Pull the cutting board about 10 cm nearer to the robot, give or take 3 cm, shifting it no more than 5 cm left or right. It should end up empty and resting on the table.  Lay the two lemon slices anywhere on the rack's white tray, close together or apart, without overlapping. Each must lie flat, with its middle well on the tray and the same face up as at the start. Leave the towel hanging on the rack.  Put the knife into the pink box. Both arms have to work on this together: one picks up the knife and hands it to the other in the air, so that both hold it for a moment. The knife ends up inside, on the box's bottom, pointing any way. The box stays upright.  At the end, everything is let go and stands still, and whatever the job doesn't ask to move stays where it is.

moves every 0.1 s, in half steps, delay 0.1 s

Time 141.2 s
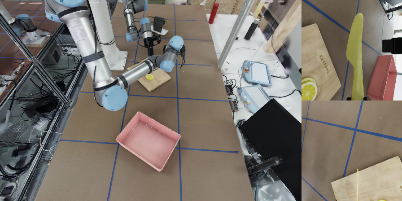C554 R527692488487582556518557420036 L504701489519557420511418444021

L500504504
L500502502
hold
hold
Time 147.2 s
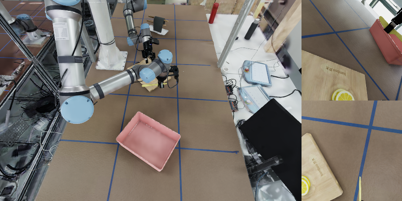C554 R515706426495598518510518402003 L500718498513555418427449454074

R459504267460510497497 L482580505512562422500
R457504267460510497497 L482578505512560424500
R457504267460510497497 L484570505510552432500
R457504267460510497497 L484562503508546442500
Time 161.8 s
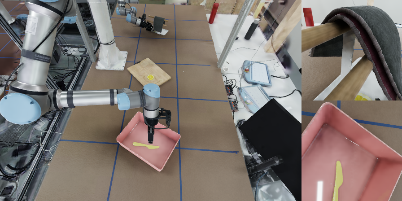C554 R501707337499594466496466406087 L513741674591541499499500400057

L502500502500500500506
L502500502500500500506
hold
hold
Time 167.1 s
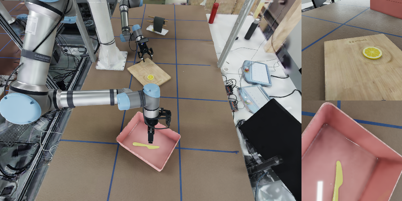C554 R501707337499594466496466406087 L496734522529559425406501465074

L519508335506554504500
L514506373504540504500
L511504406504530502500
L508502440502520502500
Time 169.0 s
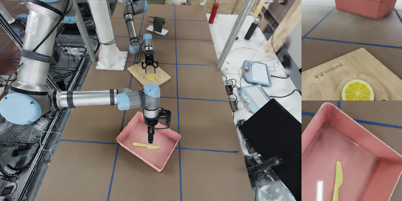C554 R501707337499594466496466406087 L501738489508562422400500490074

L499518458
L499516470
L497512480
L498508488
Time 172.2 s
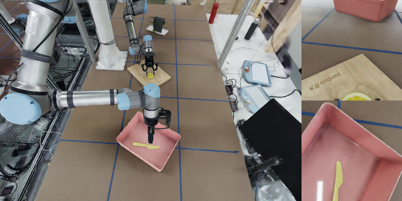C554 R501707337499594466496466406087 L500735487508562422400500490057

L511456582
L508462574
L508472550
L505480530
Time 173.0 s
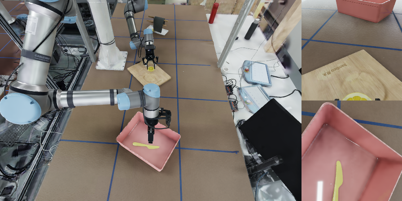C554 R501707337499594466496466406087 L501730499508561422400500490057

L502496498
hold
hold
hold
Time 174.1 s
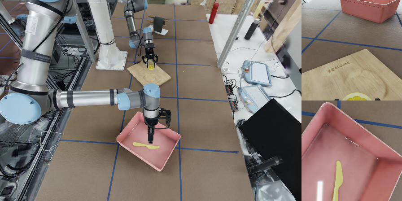C554 R501707337499594466496466406087 L501729505513561422401500484057

L476494679496450498490
L472492699496444498490
L473490711496440496490
L471488717496438496490
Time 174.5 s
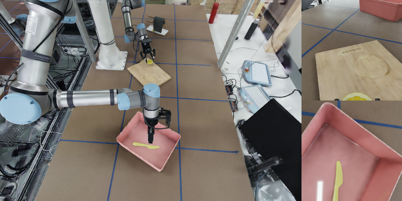C554 R501707337499594466496466406087 L499728526530560426407501463057

L471488721496436496490
L471486723494436496490
L471488723494436496490
L471488723494436496490
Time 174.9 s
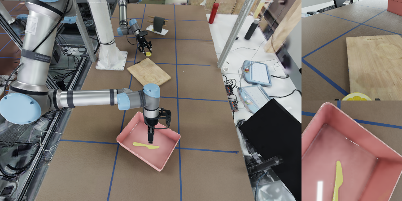C554 R501707337499594466496466406087 L496727552550558435420501440057

L471490723494436496490
L471490723496438496490
L471490723496438496490
L471490725496438496490
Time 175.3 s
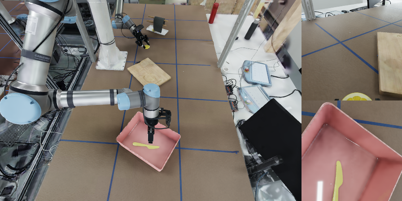C554 R501707337499594466496466406087 L492727579566556450439501421057

L469492723496444494490
L469492723496450494490
L469494721496458492490
L469494719498464492490
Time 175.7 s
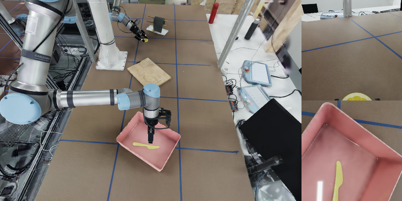C554 R501707337499594466496466406087 L489727606577554466460500408057

L471494717498470492490
L471496713498472494490
L474496701498476494490
L476498689498478494490
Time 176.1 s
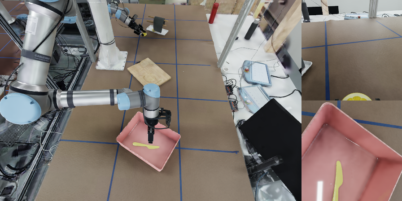C554 R501707337499594466496466406087 L485727632582552477473500404057

L477498675498478494490
L477498667498480494490
L479498663500480494490
L479498661500480494490
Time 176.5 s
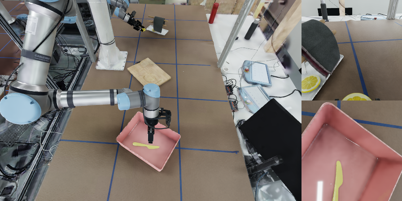C554 R501707337499594466496466406087 L482727653585550484482500402057

L479498667500480494490
L479498673500480496490
L483498661498480496490
L485496647498482496490
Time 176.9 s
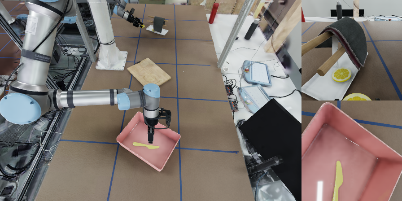C554 R501707337499594466496466406087 L479728673587549492490500400057

L490496614498486496490
L493496586500490496490
L496496556500494498490
L497498534
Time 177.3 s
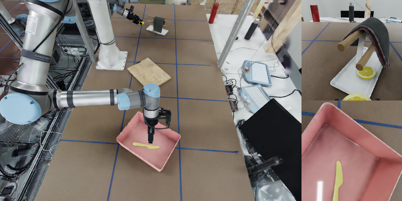C554 R501707337499594466496466406087 L478728686588548497496500400057

L499498520
L500500510
L500500506
L500500504
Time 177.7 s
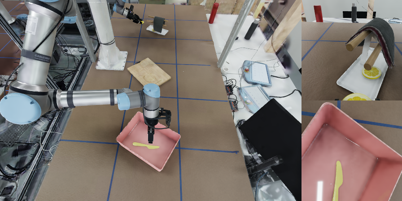C554 R501707337499594466496466406087 L477728688588547497497500400057

hold
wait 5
L508502500
L516506499
L540516499500500502490
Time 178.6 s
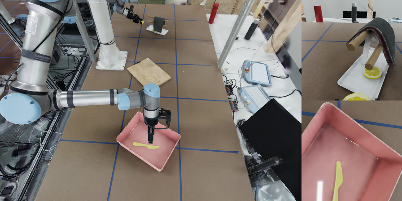C554 R501707337499594466496466406087 L478728689588547497497500400057

L562524498500498506490
L584532495500498508490
L602536495500498510490
L606534495500500504490
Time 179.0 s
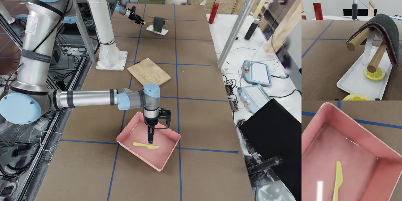C554 R501707337499594466496466406087 L485732689587550499498501400057

L606530493498500498490
L602526493498502492490
L594524493498502490490
L580522493498500490490
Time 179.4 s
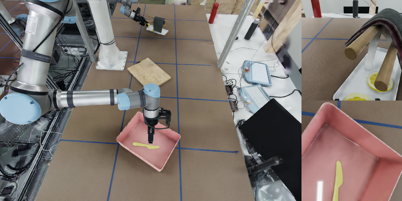C554 R501707337499594466496466406087 L497736688587550498498501400057

L566522494498500494490
L550522494
L536522497
L524520497
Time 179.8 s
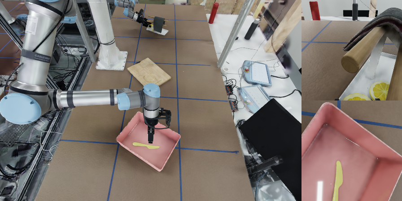C554 R501707337499594466496466406087 L504738688588547498498500400057

L518518495
L510514496
L506508496
L504506496
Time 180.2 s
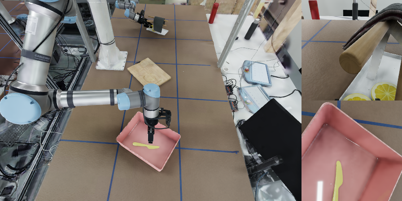C554 R501707337499594466496466406087 L506740688588547498498500400057

L502502496
L502502496
hold
hold
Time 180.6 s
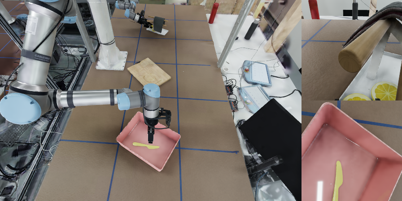C554 R501707337499594466496466406087 L506741688588547498498500400057

hold
hold
hold
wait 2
L500500502500500500514
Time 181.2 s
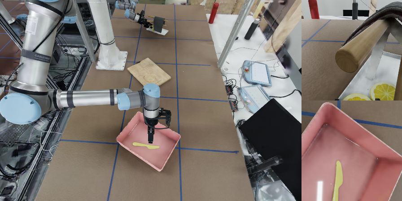C554 R501707337499594466496466406087 L506741688588547498498500400057

L500500502500500500506
L500500502500500500506
L500500502500500500506
hold
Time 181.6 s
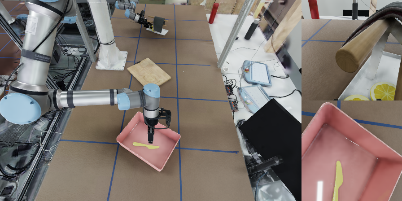C554 R501707337499594466496466406087 L506741688588547498498500400063

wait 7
L496494500
L494488498
L484480499
L476474497
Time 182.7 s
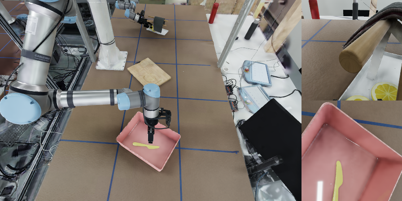C554 R501707337499594466496466406087 L506740688588547498498500400063

L456470497500500502500
L440468498500500504500
L422466498500500506500
L408464499500500508500
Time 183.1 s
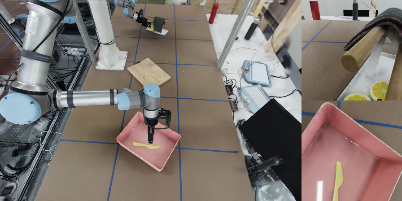C554 R501707337499594466496466406087 L500737688588548498498500400063

L406462501500500506524
L406462501500500502524
L410460501500500498524
L414460501500500496524
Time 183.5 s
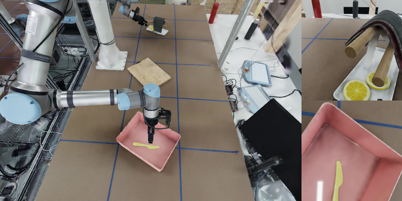C554 R501707337499594466496466406087 L489733689586550499498500400078

L416460499500502494509
L416460499500502494500
L430466498500502494500
L444470498
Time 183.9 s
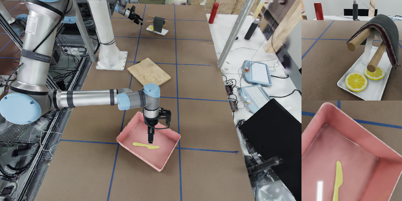C554 R501707337499594466496466406087 L479729689587548498498501400087

L462480495
L476488497
L486494496
L492498496
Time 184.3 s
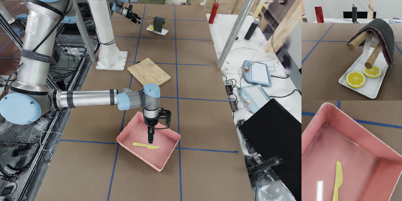C554 R501707337499594466496466406087 L475726689588547498497501400087

L494498496
L496500496
L496500496
hold
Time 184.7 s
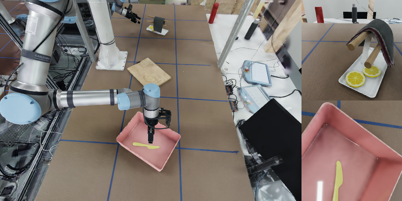C554 R501707337499594466496466406087 L474726689588547498497500400087

hold
hold
hold
hold
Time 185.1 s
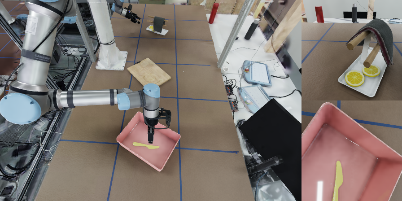C554 R501707337499594466496466406087 L474726688588547498498500400087

hold
hold
hold
hold
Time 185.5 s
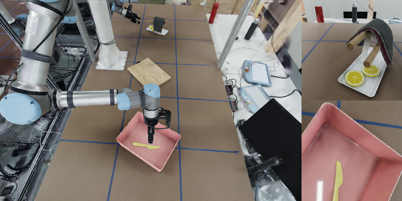C554 R501707337499594466496466406087 L474726688588547498498500400087

hold
hold
hold
hold
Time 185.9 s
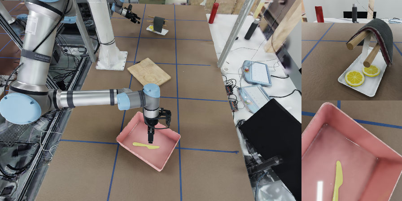C554 R501707337499594466496466406087 L474726688588547498498500400087

hold
hold
hold
hold
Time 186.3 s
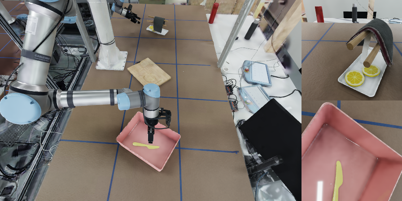C554 R501707337499594466496466406087 L474726688588547498498500400087

done
